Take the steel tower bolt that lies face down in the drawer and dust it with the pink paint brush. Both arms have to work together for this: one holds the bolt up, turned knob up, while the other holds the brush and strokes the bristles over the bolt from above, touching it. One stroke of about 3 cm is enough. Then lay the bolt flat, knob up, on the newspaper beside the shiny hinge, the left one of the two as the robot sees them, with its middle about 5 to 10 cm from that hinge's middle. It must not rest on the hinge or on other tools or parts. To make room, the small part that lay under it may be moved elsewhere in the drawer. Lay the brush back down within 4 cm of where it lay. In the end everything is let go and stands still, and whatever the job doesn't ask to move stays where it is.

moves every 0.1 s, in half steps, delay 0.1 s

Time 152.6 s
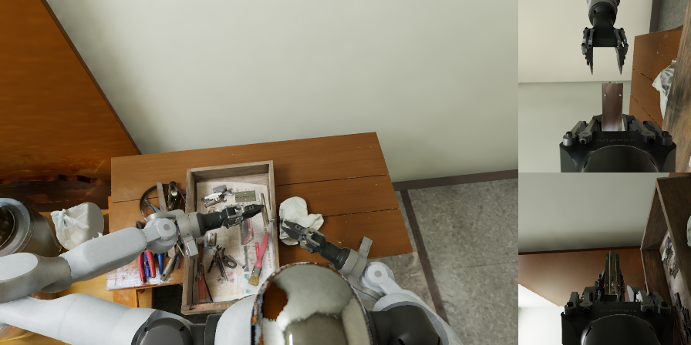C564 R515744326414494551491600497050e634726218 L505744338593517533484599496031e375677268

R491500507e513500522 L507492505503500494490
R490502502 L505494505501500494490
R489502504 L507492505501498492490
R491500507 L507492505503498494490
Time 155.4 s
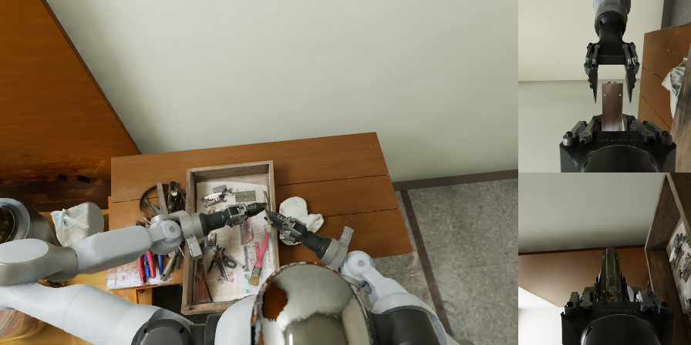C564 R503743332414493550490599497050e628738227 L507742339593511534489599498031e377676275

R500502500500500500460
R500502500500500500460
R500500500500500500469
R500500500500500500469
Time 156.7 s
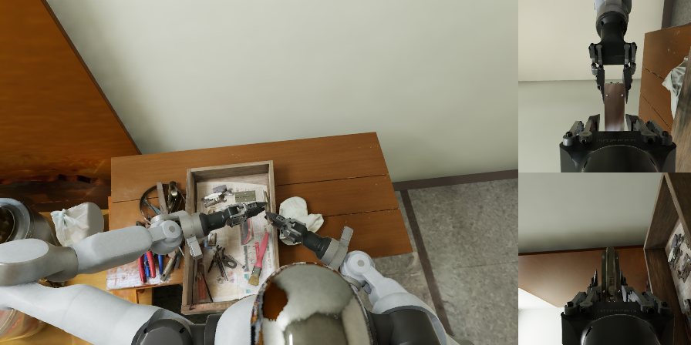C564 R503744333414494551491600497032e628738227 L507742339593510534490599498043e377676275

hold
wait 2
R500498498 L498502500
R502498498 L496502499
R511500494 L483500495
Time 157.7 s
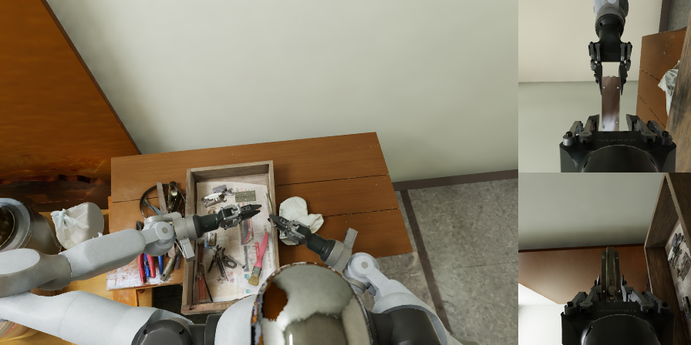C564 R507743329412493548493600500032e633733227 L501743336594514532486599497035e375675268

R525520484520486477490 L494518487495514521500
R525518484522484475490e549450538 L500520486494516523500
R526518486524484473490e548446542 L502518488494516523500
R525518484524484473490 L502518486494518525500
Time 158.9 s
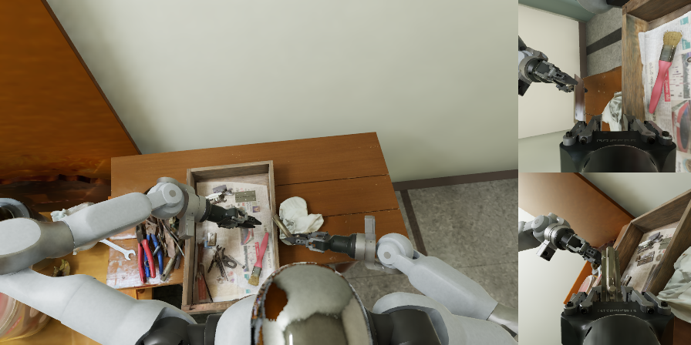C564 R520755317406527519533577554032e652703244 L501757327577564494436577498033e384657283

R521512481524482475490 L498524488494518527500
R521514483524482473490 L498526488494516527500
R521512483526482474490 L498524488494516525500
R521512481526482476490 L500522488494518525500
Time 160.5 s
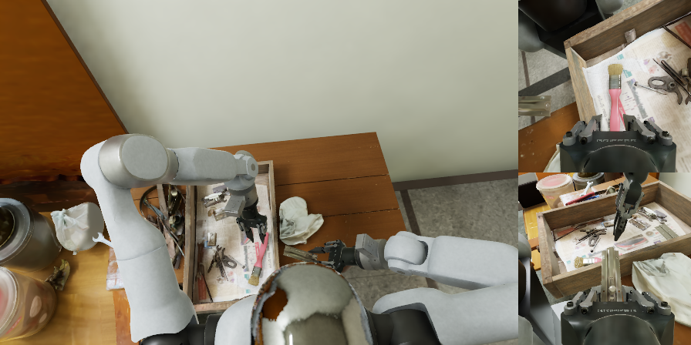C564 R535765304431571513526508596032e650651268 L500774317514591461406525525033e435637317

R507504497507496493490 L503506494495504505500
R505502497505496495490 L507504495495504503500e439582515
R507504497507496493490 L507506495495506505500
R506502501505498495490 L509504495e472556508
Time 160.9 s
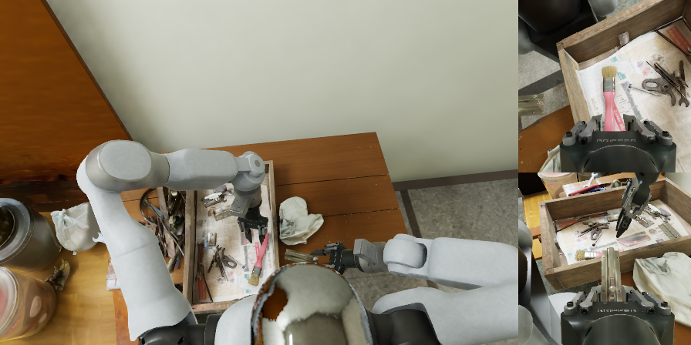C564 R536766304433573514524502597032e650650269 L499775316508591460406520527033e426648320

L509500497
Le502492498
Le510484500
Le512482500
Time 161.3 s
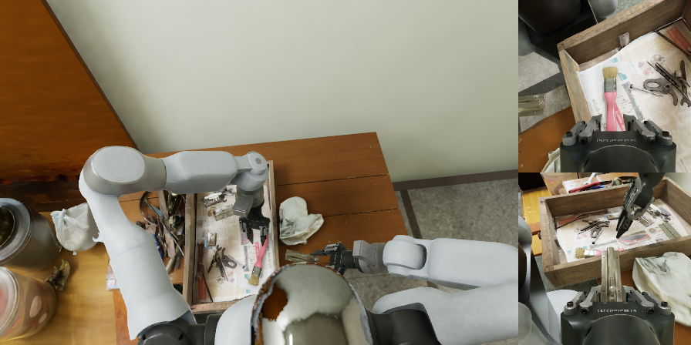C564 R537766304434574515523501597032e649649269 L500775316507591459406520528033e422657321

Le512482500
L503514492498498500500
L504526486496498499500
L505540481
L505544479496500499500
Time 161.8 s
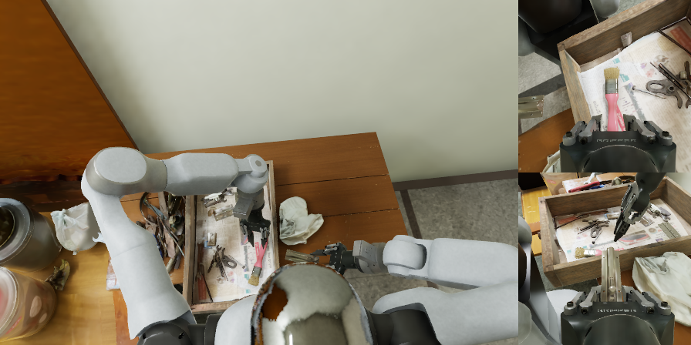C564 R537766304434574515523501597032e649649269 L501779314508590457406521527033e422659322

L505536479
L502528486
L502524488e495530503
L502522488e497528504
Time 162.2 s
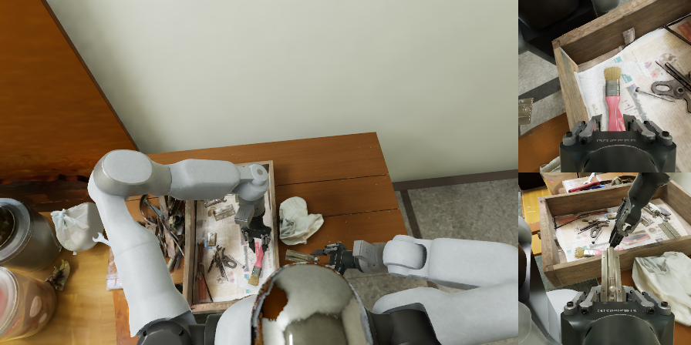C564 R537766304434574515523501597032e649649269 L501786311508589456406522527033e423665323

L504516490
L503512492
L503512492
L503510492
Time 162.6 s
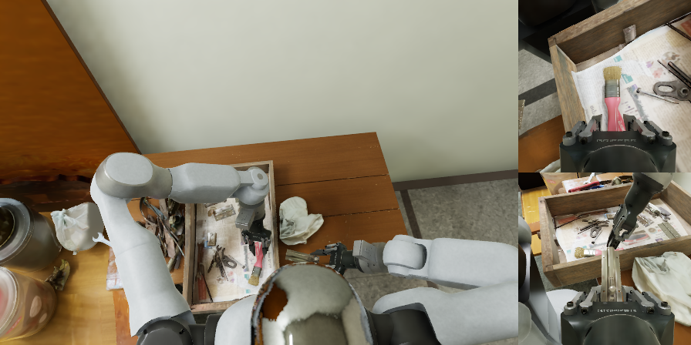C564 R537766304434574515523501597032e649649269 L502789309508589456406522526033e422668323

L503510492
L501510492
L501510492
L501506494e510496504
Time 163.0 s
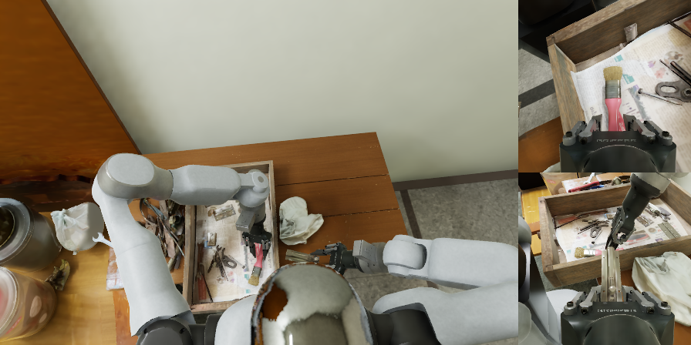C564 R537766304434574515523501597032e649649269 L502791308508589456406522526033e423669324

L501502496e510494504
L498500502500500502466
L500500502500500500466
L500500502500500500477
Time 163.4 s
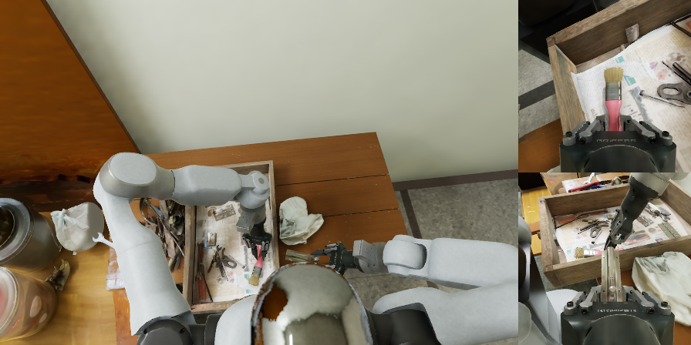C564 R537766304434574515523501597032e649649269 L502791308508589455406522526006e424669324

L498502502500500500494
hold
hold
hold
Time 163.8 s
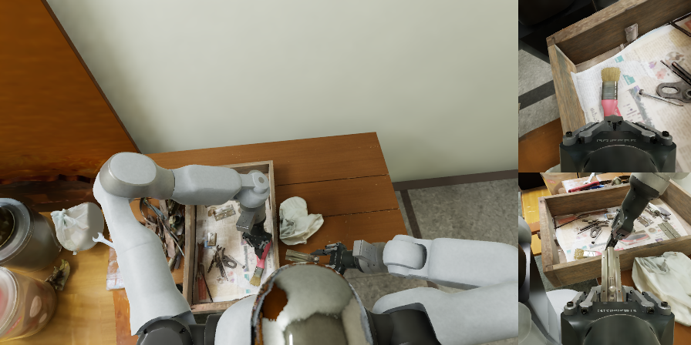C564 R537766304434574515523501597032e649649269 L502791308508589455406522526000e424669324

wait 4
L500496500
L500492500
L500488500
L500484500
L504488499500498500526
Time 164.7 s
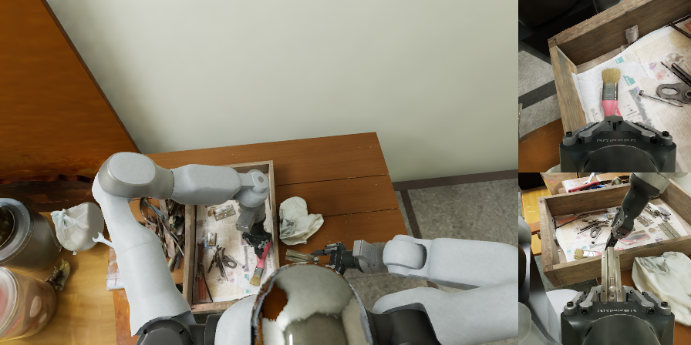C564 R537766304434574515523501597032e649649269 L502790308509589455406522526000e423668324

L507492497500496498526
L507496497500496498521
L509496497501498496506
L508496499
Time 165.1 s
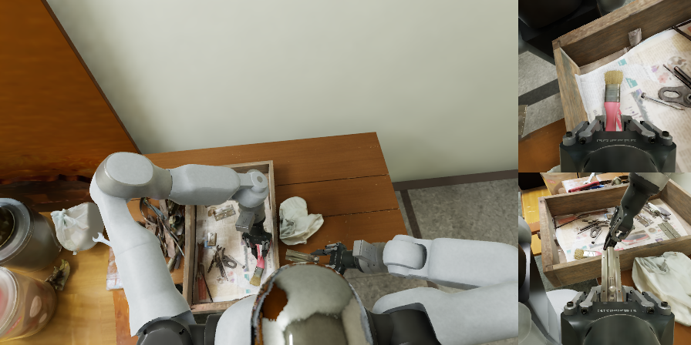C564 R537766304434574515523501597032e649649269 L503789307510589455406523524024e422667323

L504498499
hold
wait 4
L500504500
L500508500
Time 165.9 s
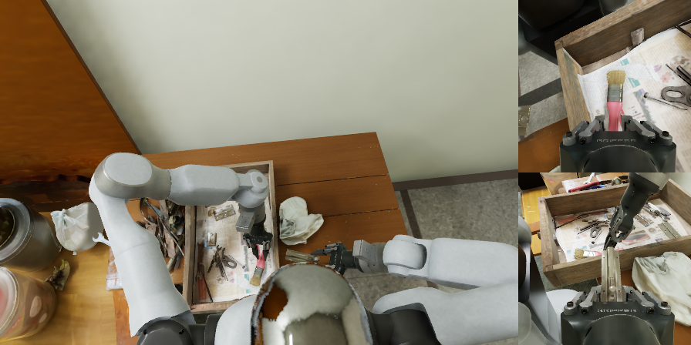C564 R537766304434574515523501597032e649649269 L504788307511589455406524524025e422668323

L500510500
L500510502
L500510502
L502510502
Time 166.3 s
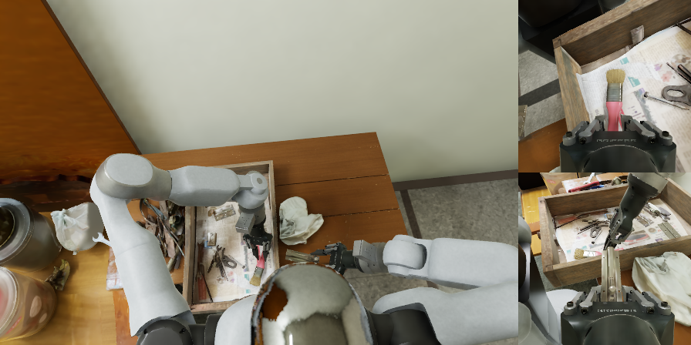C564 R537766304434574515523501597032e649649269 L504790307512589455406524524025e422669323

L502510502e513496506
L500510500e513494506
L495510503
L497508504
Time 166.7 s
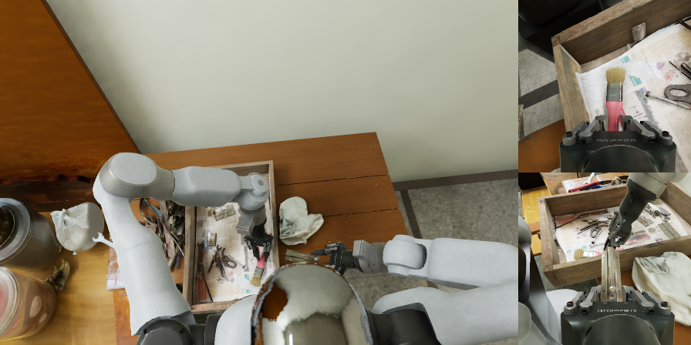C564 R537766304434574515523501597032e649649269 L504792306512588455406525524025e424669324

L499510504
L500512500
L500500500
L500500500
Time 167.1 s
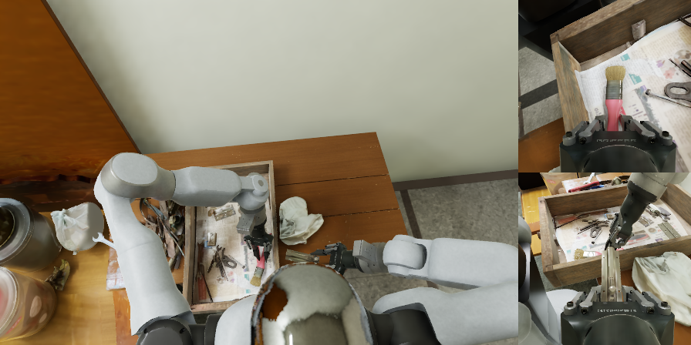C564 R537766304434574515523501597032e649649269 L504793307512588455406525524025e424669324

L498500502
L498498502
hold
L498498502500500500475
L498500502500500500475
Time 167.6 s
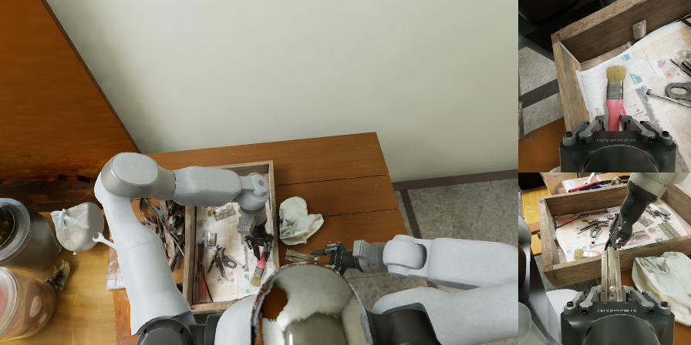C564 R537766304434574515523501597032e649649269 L505793307512589455406525524018e424669324

L498500502500500500482
L498500502500500500482
L498498502500500500482
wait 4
L498494500
L496488499
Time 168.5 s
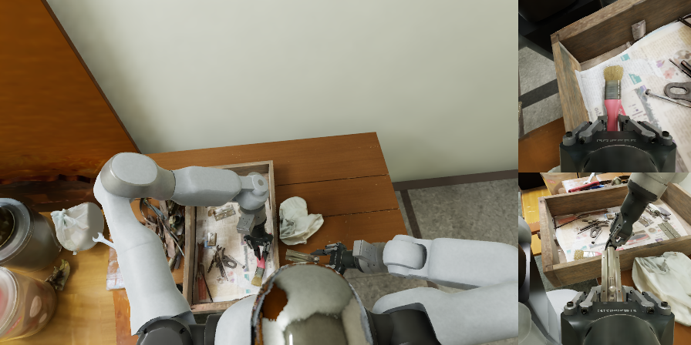C564 R537766304434574515523501597032e649649269 L504792307512589455406525524018e424668324

L494472499
L494460501502498502490
L497444506507490505490
L499434506511484506490
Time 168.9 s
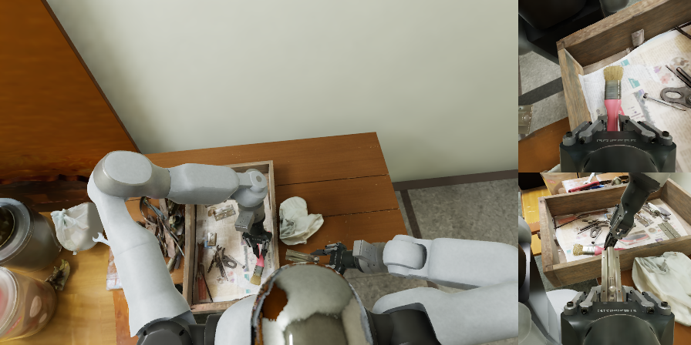C564 R537766304434574515523501597032e649649269 L503786308512589456405523522018e422663322

L501426506513480508490
L505424507515476510490
L509422509518474513490
L509420509518472513490
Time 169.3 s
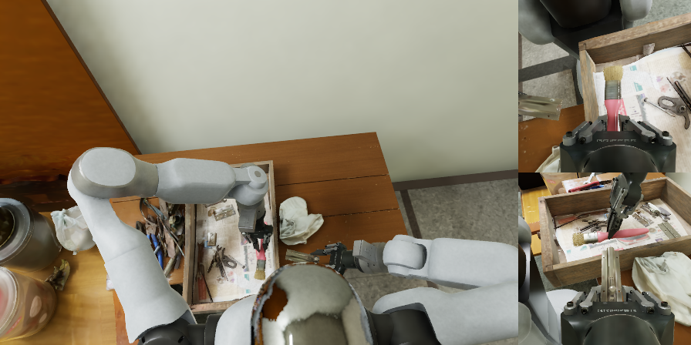C564 R537766304434574515523501597032e649649269 L504769311512594470401514504018e420648316

L513426508518474513490e502442472
L517434511518474513490e512448478
L527446508519474511490
L533454511519472511490
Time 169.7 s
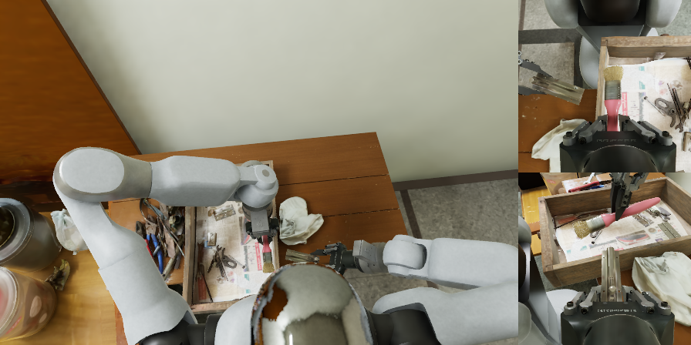C564 R537766304434574515523501597032e649649269 L508756314508598485402506483018e423636312

L537460510518474513490
L541462512518474513490
L543464513518474513490
L542466515518472513490
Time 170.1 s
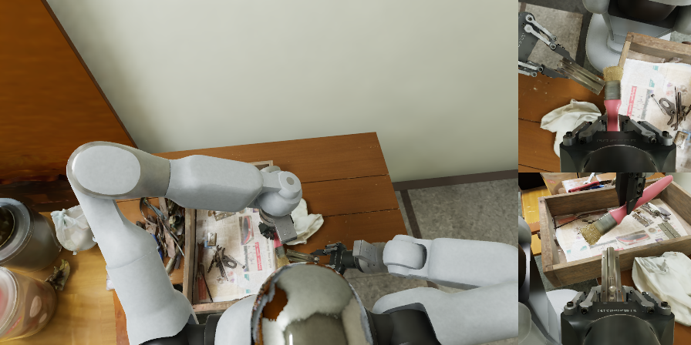C564 R537766304434574515523501597032e649649269 L515749316502600496406501466018e433628311

L537478512515478508490e555490509
L529490509511484506490e541502512
L522500503505488505490
L516504501504494503490
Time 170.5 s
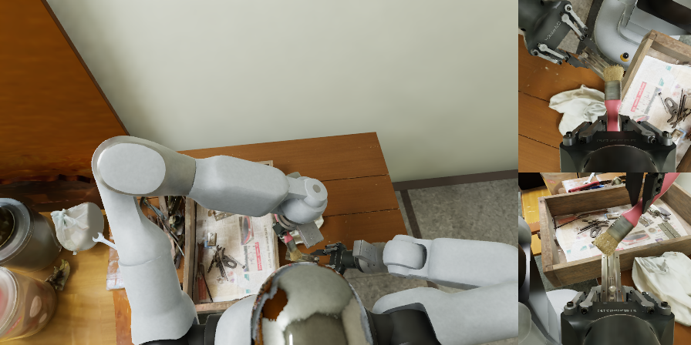C564 R537766304434574515523501597032e649649269 L521745319495600506412499452018e444625312

L512508502502494502490
L510510500
L512510500502496502490
L508506501
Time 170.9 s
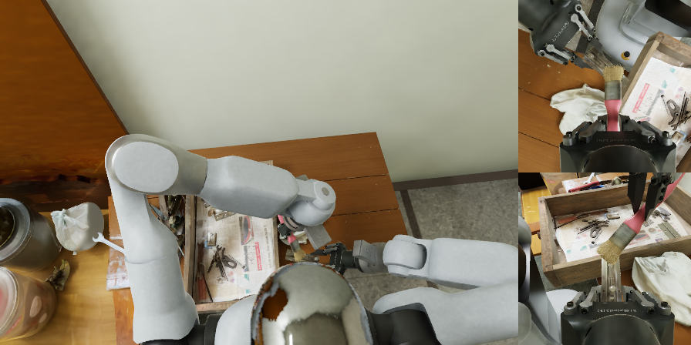C564 R537766304434574515523501597032e649649269 L523747319493599508414498449018e448625313

L506506499502498500490
L508506499502496500490
L505506497e517494497
L504504499e511492496
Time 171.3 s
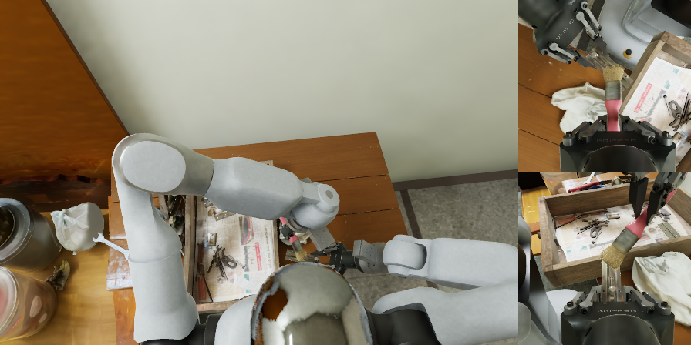C564 R537766304434574515523501597032e649649269 L524748319493599509415498447018e451625314

L500500502
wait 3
L500504500
L500508500
L500510500
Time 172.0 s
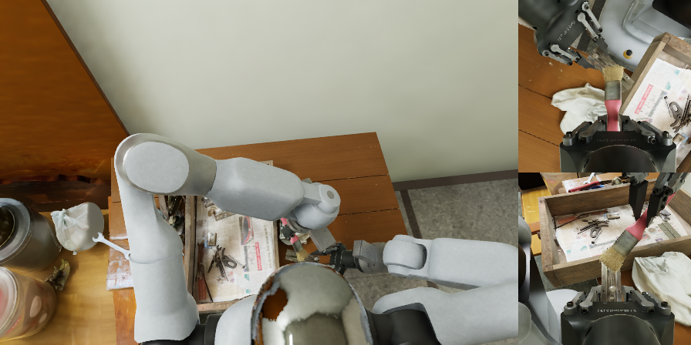C564 R537766304434574515523501597032e649649269 L525749319493599509415498447018e452624313

L498512498
L498512500
L498512500
L498512498
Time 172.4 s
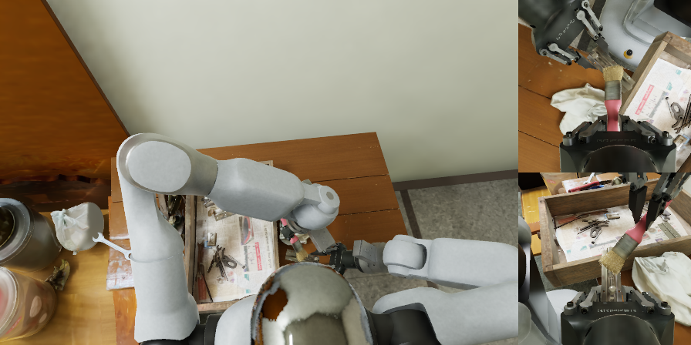C564 R537766304434574515523501597032e649649269 L525750319493599509415498447018e453625314

L500510498
L500500500
L500500500
hold
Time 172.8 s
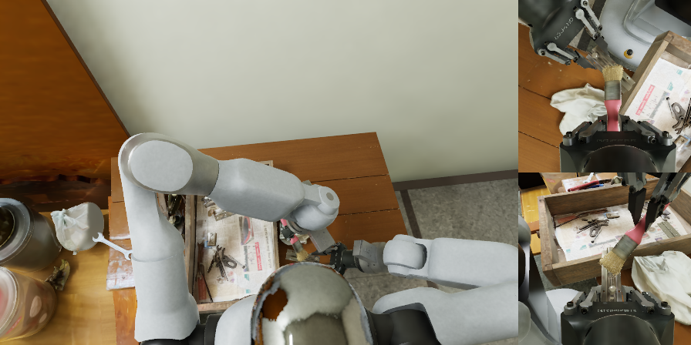C564 R537766304435574515523501597032e649648269 L525751320493599509415498447018e453626314

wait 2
L492504501
L485506504
L479506505
L477506503
L475506502
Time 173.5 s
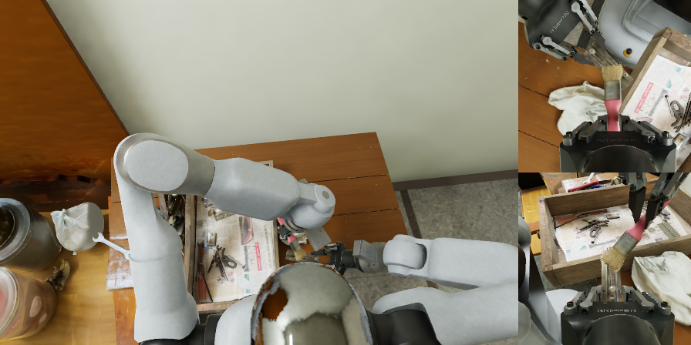C564 R537766304435574515523501597032e649648269 L522752321493599509415499447018e450626314

L475506502
L477506503
L477504504
L477504504
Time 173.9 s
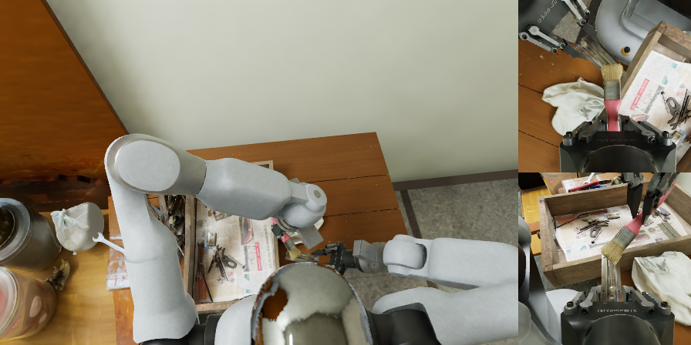C564 R537766304435574515523501597032e649648269 L518753321493599509415498447018e447626314

L481504503
L486502502
L486502502
L486502502
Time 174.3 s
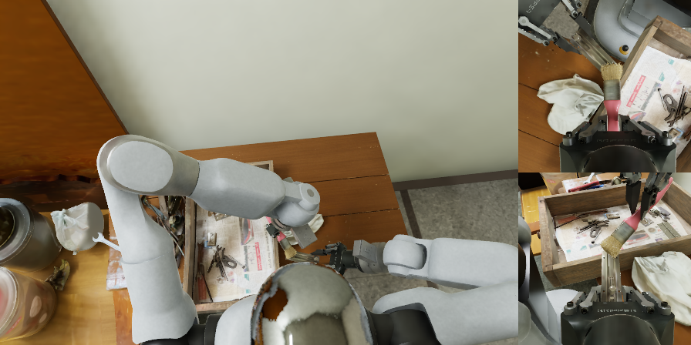C564 R537766304435574515523501597032e649648269 L515753322492599509415498447018e444625313

L486502502e493492491
L488502502e495490491
L492502501
hold
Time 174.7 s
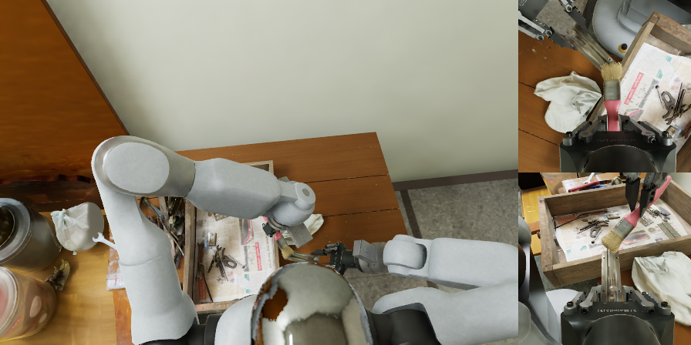C564 R537766304435574515523501597032e649648269 L513754322493599509415498447018e443625312

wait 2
L494496499498504498490
L488492500498508498490
L479488503495516493490
L476488500489522490490
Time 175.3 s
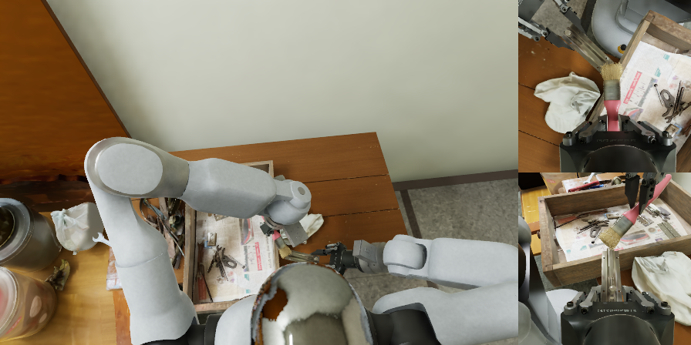C564 R537766304435574515523501597032e649648269 L511752322496600507411500454018e438625310

L474502496487526490490
L480514489488530488490
L483528479486532488490e444542505
L488536476486532488490e452548511
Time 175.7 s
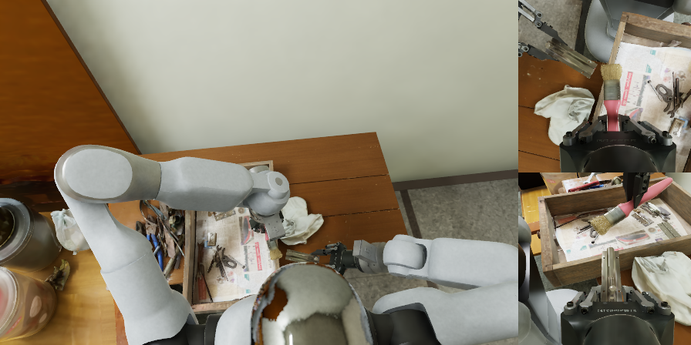C564 R537766304435574515523501597032e649648269 L507754321505600498404504474018e426629309

L490538474484532487490
L490536476486532488490
L491546478486530488490
L492556476486530488490
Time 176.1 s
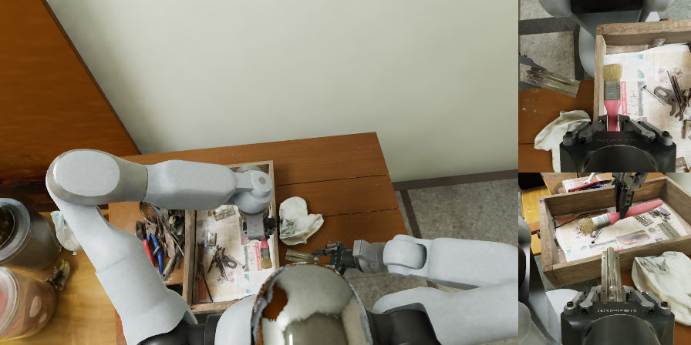C564 R537766304435574515523501597032e649648269 L505762315512598486401512498018e419638311

L491566480487526490490
L495570483489522490490
L496564485489518492490
L496560487491514495490
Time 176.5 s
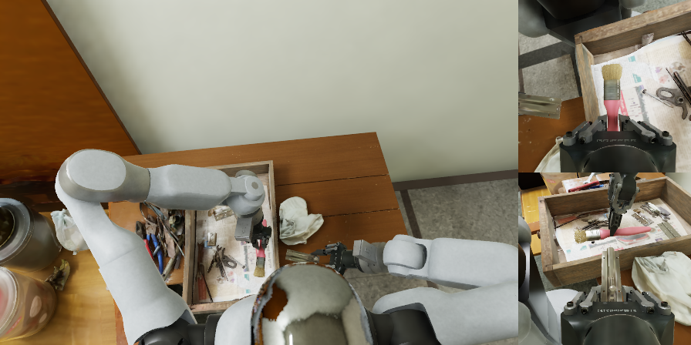C564 R537766304435574515523501597032e649648269 L503774311515596477403518513018e417647315

L499554494493512495490
L498548490493512495490
L499536496497508495490e496538510
L501530496498504498490
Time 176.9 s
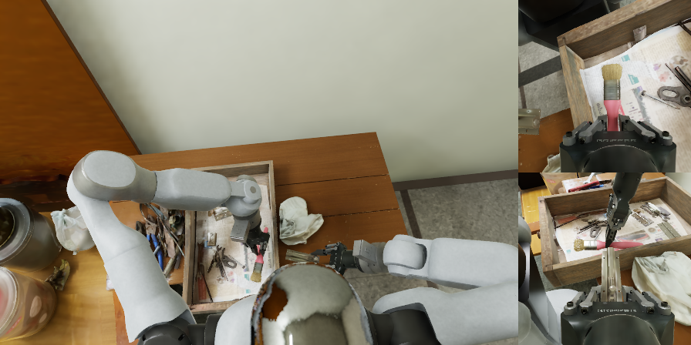C564 R537766304435574515523501597032e649648269 L502785309516594470405523522018e418657318

L502524498498504498490
L502520498
L500518498498502498490
L500512498
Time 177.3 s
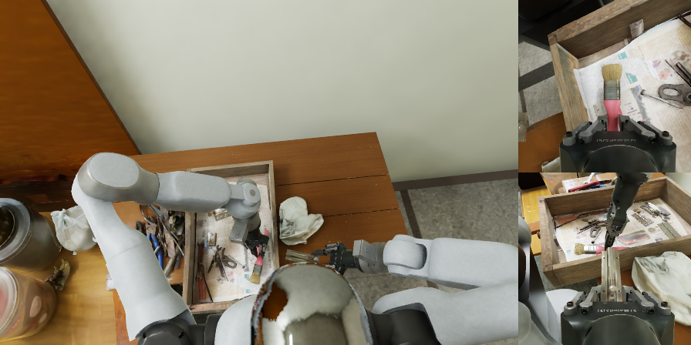C564 R537766304435574515523501597032e649648269 L502789308517594469406525524018e418661319

L500510500
L502512502
L502514500
L500510500
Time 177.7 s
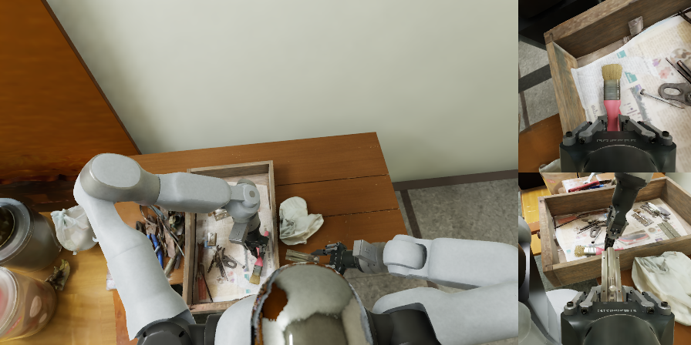C564 R537766304435574515523501597032e649648269 L502791308517593469406525524018e418662320

L500506500
L502506500e511496506
L502506500500500500515e511496506
L499502504500500502515
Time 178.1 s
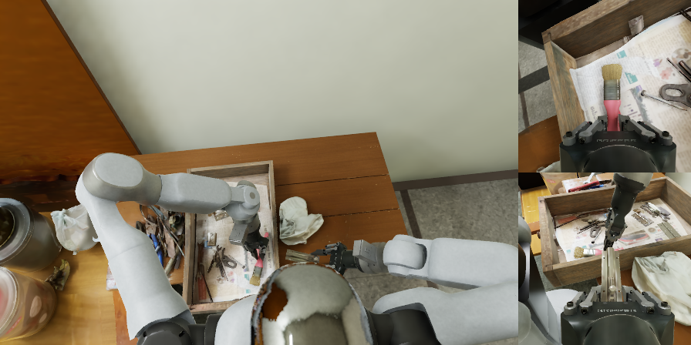C564 R537766304435574515523501597032e649648269 L502792308517593468406525524018e419663320

L499500504500500500513
L499500504502500500505
hold
hold
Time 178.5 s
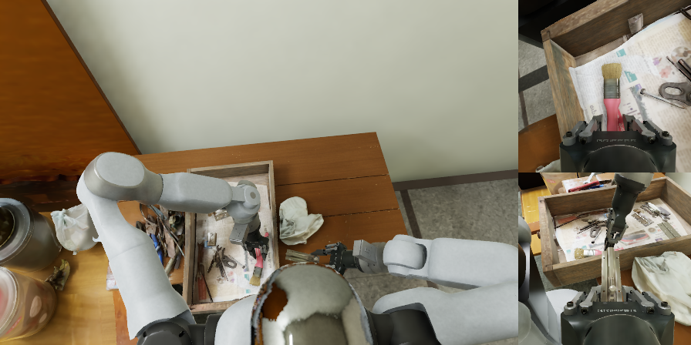C564 R537766304435574515523501597032e649648269 L502792308517593469406525524032e419662321

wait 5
L500490500
L500482500
L500460500
L496442499
